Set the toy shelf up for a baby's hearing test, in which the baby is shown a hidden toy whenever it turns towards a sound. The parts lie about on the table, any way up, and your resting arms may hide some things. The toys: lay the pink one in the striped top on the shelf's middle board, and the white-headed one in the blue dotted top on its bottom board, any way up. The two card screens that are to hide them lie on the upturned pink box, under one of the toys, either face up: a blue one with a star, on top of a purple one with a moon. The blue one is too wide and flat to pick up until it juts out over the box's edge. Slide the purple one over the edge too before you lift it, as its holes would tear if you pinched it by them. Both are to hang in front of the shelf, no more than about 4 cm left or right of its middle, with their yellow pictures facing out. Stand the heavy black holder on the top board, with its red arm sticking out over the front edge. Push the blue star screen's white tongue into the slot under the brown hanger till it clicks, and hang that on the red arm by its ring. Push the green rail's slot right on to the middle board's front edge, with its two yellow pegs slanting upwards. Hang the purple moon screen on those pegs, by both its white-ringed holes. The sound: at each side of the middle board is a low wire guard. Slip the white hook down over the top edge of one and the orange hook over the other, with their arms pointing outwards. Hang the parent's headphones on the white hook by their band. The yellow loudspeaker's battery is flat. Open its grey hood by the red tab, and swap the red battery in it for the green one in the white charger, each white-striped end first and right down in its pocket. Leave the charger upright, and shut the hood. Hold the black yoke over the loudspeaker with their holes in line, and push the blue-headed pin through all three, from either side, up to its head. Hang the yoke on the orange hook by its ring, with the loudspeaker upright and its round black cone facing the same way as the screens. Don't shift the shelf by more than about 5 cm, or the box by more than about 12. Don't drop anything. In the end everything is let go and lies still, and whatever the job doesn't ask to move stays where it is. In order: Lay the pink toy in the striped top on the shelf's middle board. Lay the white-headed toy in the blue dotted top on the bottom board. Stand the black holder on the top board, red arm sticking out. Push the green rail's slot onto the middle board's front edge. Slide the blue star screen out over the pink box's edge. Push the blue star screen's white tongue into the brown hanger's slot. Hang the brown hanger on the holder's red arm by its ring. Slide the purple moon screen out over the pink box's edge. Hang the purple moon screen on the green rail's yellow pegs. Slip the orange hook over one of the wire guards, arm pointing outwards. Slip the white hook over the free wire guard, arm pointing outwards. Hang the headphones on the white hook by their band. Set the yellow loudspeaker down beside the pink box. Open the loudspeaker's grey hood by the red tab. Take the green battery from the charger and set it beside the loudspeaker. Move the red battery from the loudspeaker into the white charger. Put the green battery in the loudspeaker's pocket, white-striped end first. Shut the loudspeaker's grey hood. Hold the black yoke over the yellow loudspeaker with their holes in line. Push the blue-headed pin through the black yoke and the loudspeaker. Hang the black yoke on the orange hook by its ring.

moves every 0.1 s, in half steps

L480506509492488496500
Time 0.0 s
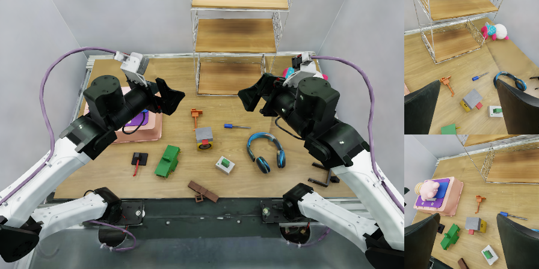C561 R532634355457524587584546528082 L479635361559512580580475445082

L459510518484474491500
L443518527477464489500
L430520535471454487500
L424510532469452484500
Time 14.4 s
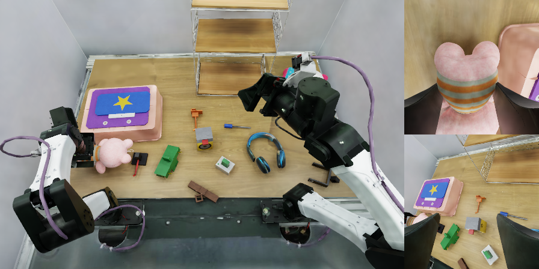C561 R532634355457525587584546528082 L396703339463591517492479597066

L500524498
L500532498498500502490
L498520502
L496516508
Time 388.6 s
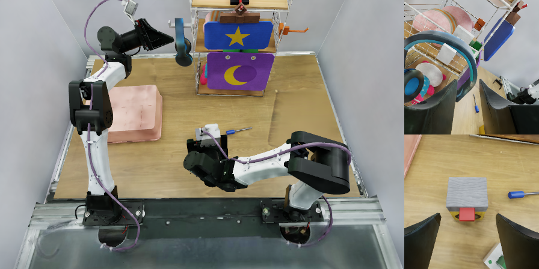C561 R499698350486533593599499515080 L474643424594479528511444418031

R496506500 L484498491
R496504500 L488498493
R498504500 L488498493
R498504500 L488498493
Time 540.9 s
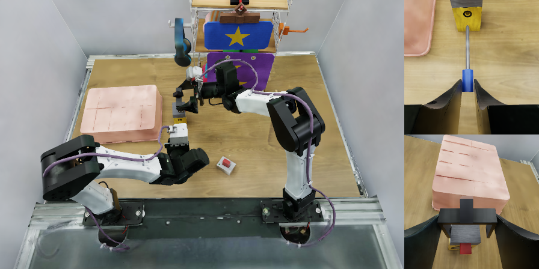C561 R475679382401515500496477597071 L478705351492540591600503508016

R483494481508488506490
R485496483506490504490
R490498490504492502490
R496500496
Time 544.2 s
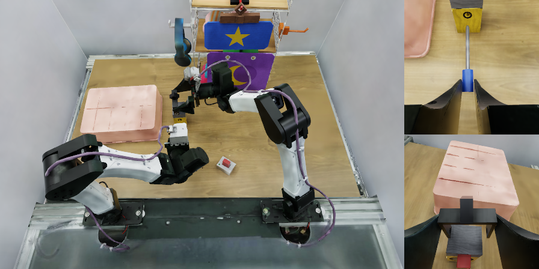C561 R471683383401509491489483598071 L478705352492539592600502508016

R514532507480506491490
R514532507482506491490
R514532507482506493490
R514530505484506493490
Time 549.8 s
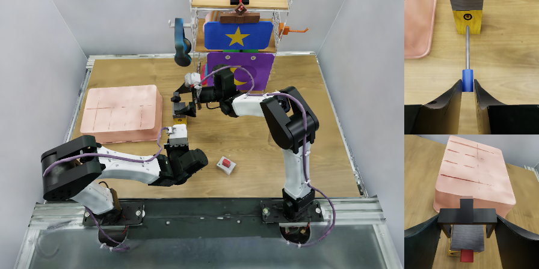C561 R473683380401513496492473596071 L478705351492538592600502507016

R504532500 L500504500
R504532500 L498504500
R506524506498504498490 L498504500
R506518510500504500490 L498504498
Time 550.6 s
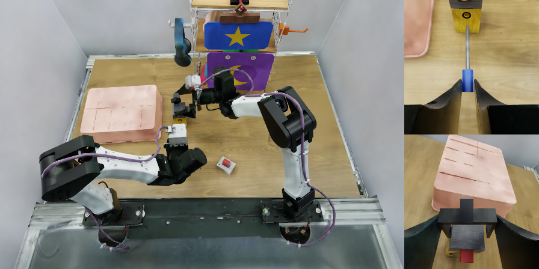C561 R472685380401512496492472596071 L478705351494539592600501506016

R503514514488504497490
R503512516484504499490
R503512518478504499490
R505512518476502499490
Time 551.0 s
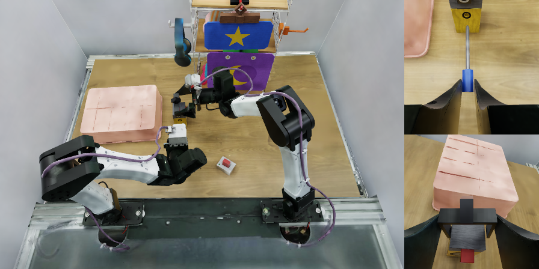C561 R472686381401512496493476597071 L478705351494539592600501506016

R505510516474502497490
R505510516474502497490
R505510516474504497490
R505512512480504497490
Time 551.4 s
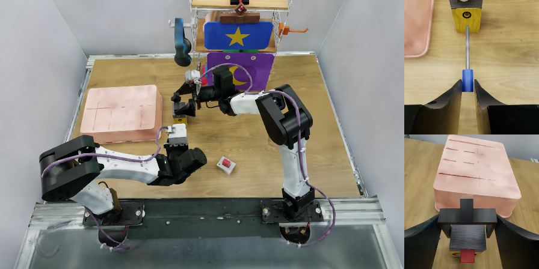C561 R472686383401512495493485599071 L478705351494539592600501506016

R506512510484504497490
R506510508488502497490
R506510508490502498490
R506510508492502498490
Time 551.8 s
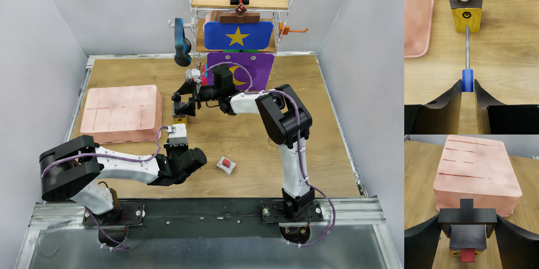C561 R472686383401512495493488599071 L478705351494539592600501506016

R504510506492502498490
R504508504
hold
hold
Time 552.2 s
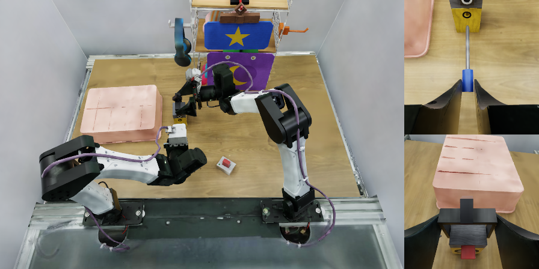C561 R473687384401513495494492599071 L478705351494539592600501506016

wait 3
R498506502496500500490 L498500506
R498514504492500500490 L500498510
R498524506488500499490 L500500510
R500530506488498499490 L502498510
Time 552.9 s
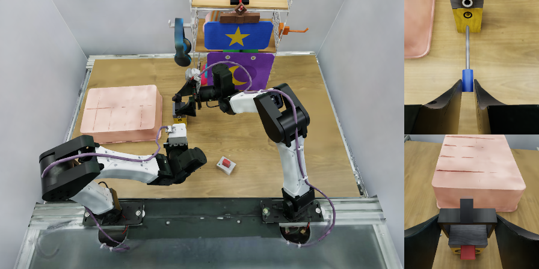C561 R473690384401513495494496600071 L477705352493539592600502507016

R502530504492498500490 L504498508
R500522502 L504498506
R500514498 L504498506
R498510498504498504490 L504498506
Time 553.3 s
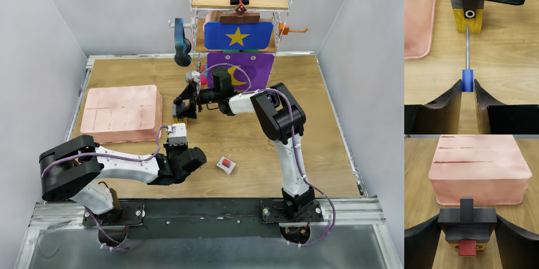C561 R473695385401515494494501600071 L477705352493539592600502507016

R498510498506498504490 L506498506
R498512498506498504490 L506500504
R498514498504498504490 L506500502
R500510498 L504502500
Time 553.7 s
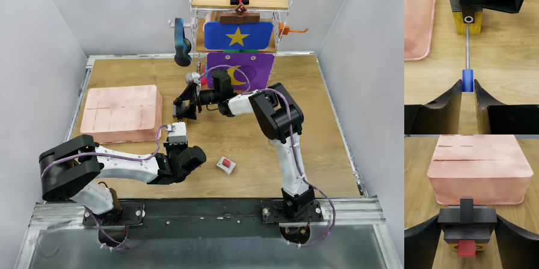C561 R473696385401514494494501600071 L477705353493539592600501507016

R500506498
R500500496506498502490
R500498496506498502490
R500498496506498502490
R500498496
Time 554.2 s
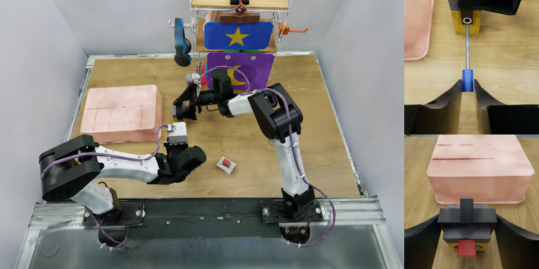C561 R473697385401514494494501600071 L478705353494539592600501506016

R500498496
hold
hold
R502504496
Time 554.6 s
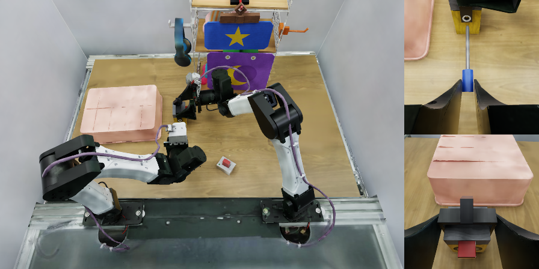C561 R473696385401513493493499600071 L478705353494539592600501506016

R502506496
R502506496
R502504498
hold
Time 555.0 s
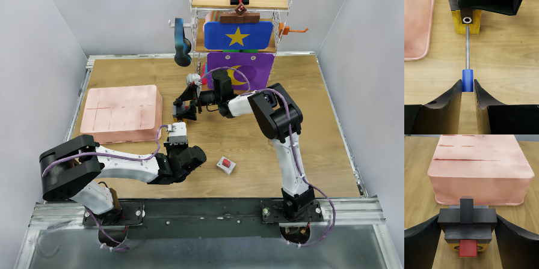C561 R473697385401513493493498600071 L478705353494539592600501506016

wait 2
L500500502
L500500504
L500500506
L500500508
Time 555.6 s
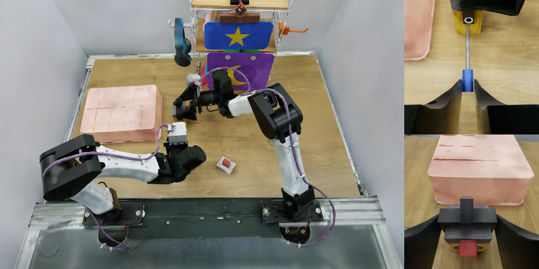C561 R473697385401513493493498600071 L477706353493539592600501507016

L502498508
L504498510
L504498508
L506498508
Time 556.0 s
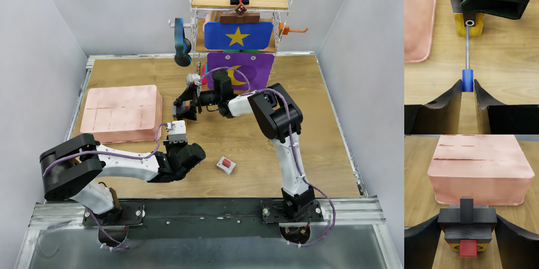C561 R473697385401513493493498600071 L477705354493539592600502507016

L506498506
L506498504
L506498506
L506498508
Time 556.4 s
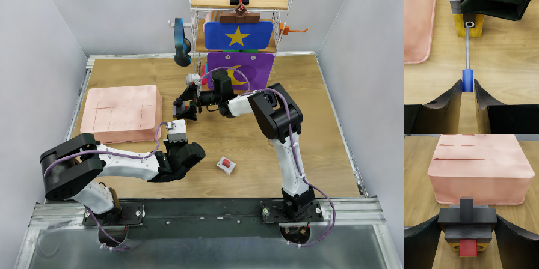C561 R473697385401513493493498600071 L477706355493540592600502507016

L504498510
L505496512
L505496512
L503496514
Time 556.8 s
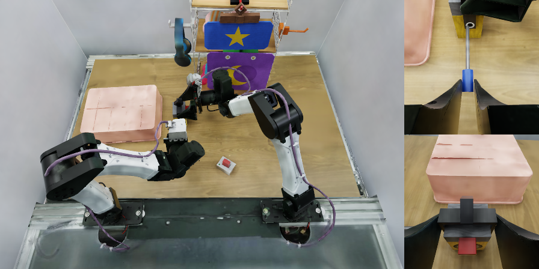C561 R473697385401513494494498600071 L477706356493540591600502507016

R496498496 L503496516
R496498494 L503496518
R498498494 L503496514
R498498494 L501494512
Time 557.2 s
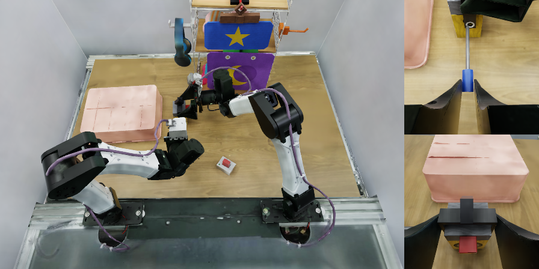C561 R474697386401513496496497600071 L477706357494540591600502506016

R496498492 L502494510
R496498492 L502492510
R496498492 L502492510
R496498492 L502492510
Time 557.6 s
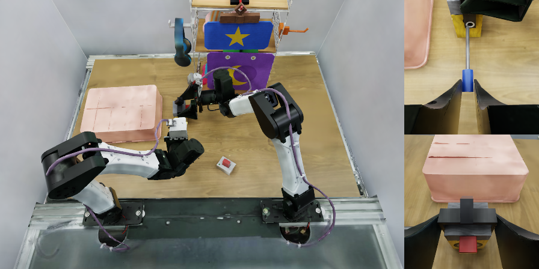C561 R474697386401513496496497600071 L477706357494540591600503505016

R496498492 L502492508
R496498490 L502492508
R496498490 L502494506
R496498490 L502494506
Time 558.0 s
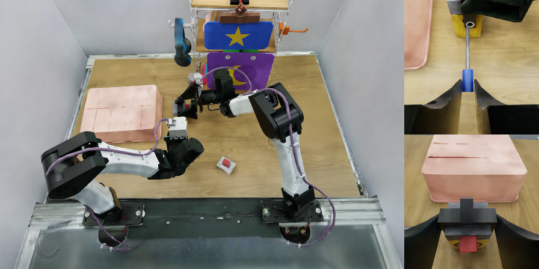C561 R474697387401513497496497600071 L477706358494541591600502505016

R496498490 L502494504
R496500490 L502494504
R496500490 L502494504
R496500490 L502494504
R496500490 L502494504
R496500490 L502494504
R496500490 L502494504
R496500490 L502494504
R496500490 L502494504
R496500490 L502494504
R496500492 L502494494
R496500492 L503494488
R496500492 L503494486
R496500492 L503494482
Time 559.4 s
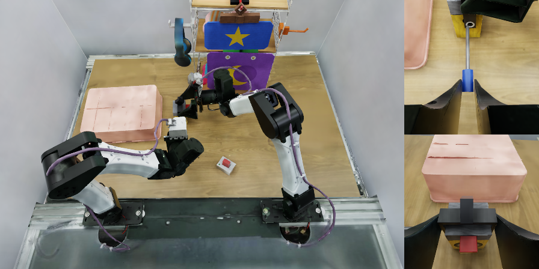C561 R474697387401513496496497600071 L477706358494540591600502506016

R498500492 L503494476
R498500494 L503494474
R498500496 L503496472
L501496472
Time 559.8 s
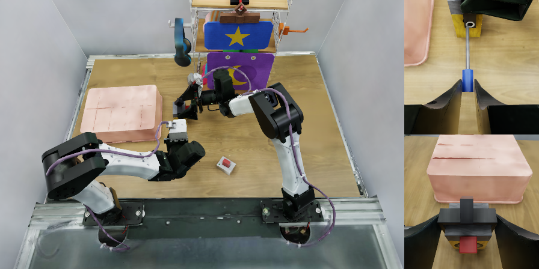C561 R474697385401513493493499600071 L477706356493539592600502507016

R500500504 L503494472
R502500508 L503494476
R502500510502506500490 L503494480
R503498514504508500490 L503492484
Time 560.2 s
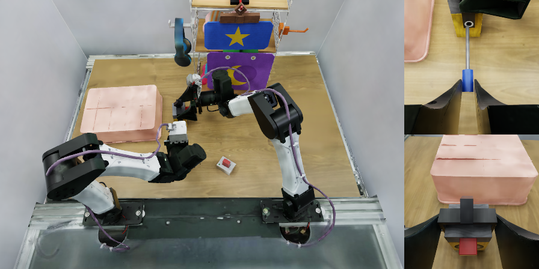C561 R473697384401513492492500600071 L477706354493539592600501507016

R505498514504508500490 L503492484
R505498514504508500490 L503492484
R503500514504506500490 L501492484
R503498514504506500490 L499492488
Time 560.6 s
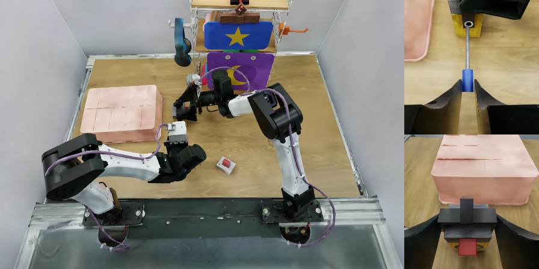C561 R473697383401513491491501600071 L478706354493539592600500508016

R505498516506506500490 L498494490
R509500522506510500490 L498498494
R511500525508510500490 L498502496
R511500525508510500490
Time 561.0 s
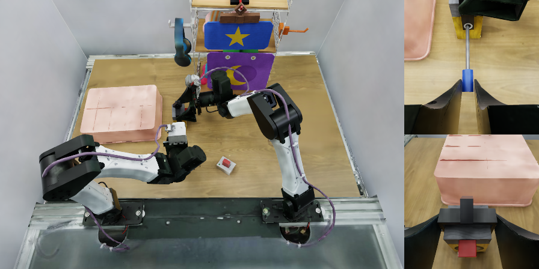C561 R472697382401513490490502599071 L477705353493539592600501507016

R509498522508508500490
R505498518508508500490
R505496516508506500490 L504500500
R505496516506506500490 L504500500
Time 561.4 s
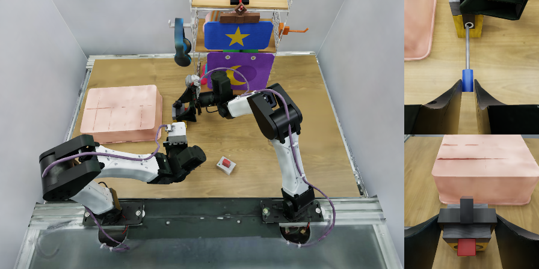C561 R473697383401513492492501600071 L477705353493539592600502507016

R503494514506504500490 L504500500
R504494510 L504500500
R500494506 L504500500
R498494502
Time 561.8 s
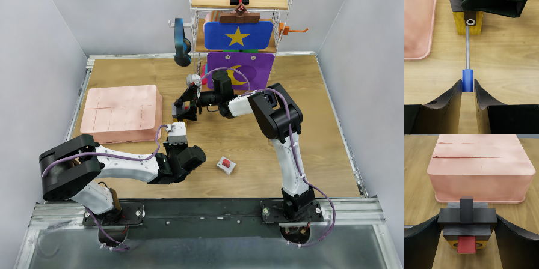C561 R473698384401514494494499600071 L477705353493539592600502507016

R498494500 L504500500
R498494500
R498494500
R498494500
R498494500
R498494500
R498494500
R498494500
R494492498 L502504504498500500490
R490488496500498502490 L502506506496500500490
R490490496 L502504506
R490492496 L502504504
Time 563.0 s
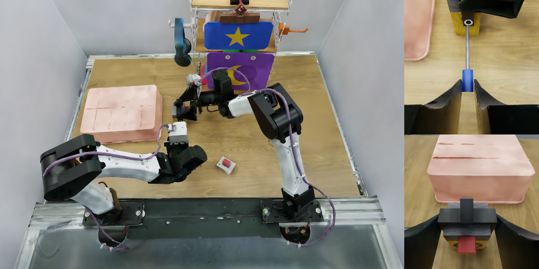C561 R473697385401514494494499600071 L478705353493539592600501507016

R492492498 L502506502
R492492498 L500508502
R492492498 L500508502
R494492498 L498506502
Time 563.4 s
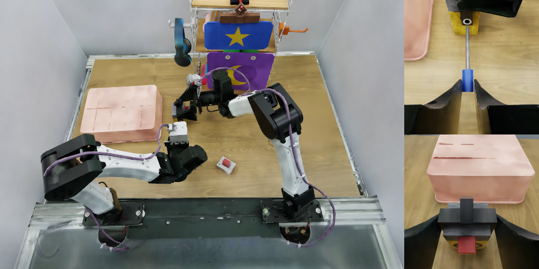C561 R473697385401513494494499600071 L478705353493540592600501507016

R494492500 L498504502
R496494500
R496496498
R496498498
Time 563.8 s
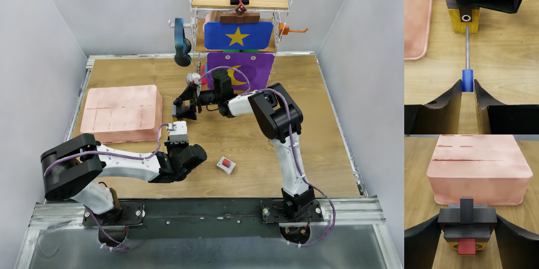C561 R473696385401513494494499600071 L478706353494541591600501507016

R498500496
R498500496
hold
hold
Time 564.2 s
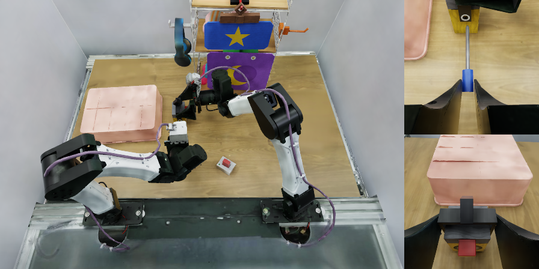C561 R473696385401513494494498600071 L478706353494541591600501507016

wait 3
L498498502
L494496506
L494494508
R500504498 L492494508504500500490
R500504498 L496494504
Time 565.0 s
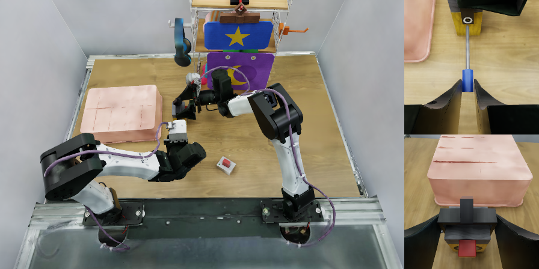C561 R472696385401512494494498600071 L477706354493540591600502507016

R500504498 L498494500
R500504498 L494498498
R502504500 L492500498
R502504500 L492500498
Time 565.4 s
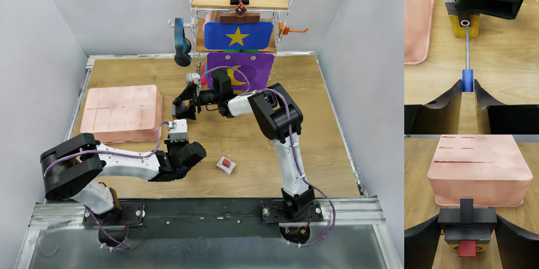C561 R472696385401512494493498600071 L478705355493540592600502506016

R502504500 L492500498
R502504500 L490502496
R502504500 L492502496
R502504500 L494500498
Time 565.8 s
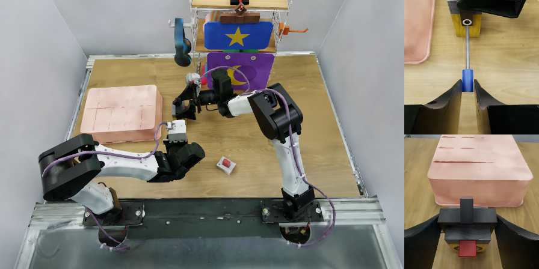C561 R472696385401512494493498600071 L477705354494540592600502506016

R502504500
R502504500
R500504500
R500504500
hold
R500504500 L500500502
R500508502 L498500504498500500490
R500506502
R500506502
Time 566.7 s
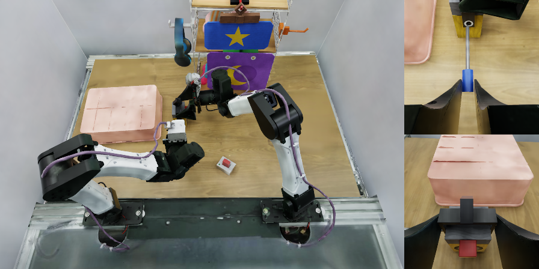C561 R472696385401513494493499600071 L476705355493540592600501507016

R500506502
R500506502
R500506502
R500506502
R500506502
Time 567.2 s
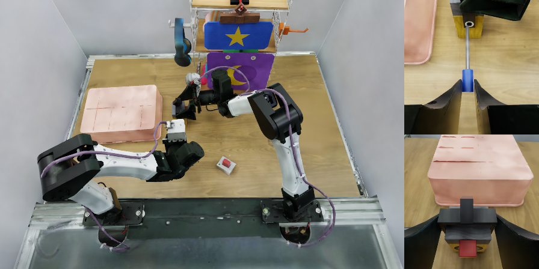C561 R472696385401513494493499600071 L476705355493540591600502507016

R500506502
R500506502
R500506502
R500506502
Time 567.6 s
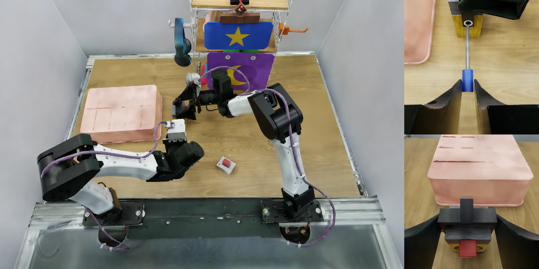C561 R472696385401513494493499600071 L477705355494540591600501506016

R500506502
R498504500
R498506500
R498506500 L502498500
R500504500
hold
L502498504
